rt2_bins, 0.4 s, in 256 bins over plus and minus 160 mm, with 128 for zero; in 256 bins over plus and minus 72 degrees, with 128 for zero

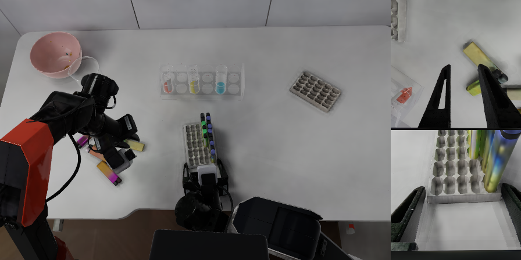R 277 10 14, 92 14 -36, 14 -99 -2, 77. L 317 190 76, 4 -38 -92, -42 83 -36, 26. Camera 8 -15 868, 40 5 -92, 3 -100 -4

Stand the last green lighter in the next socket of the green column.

0 128 128 128 128 128 128 78 134 148 125 149 126 108 187
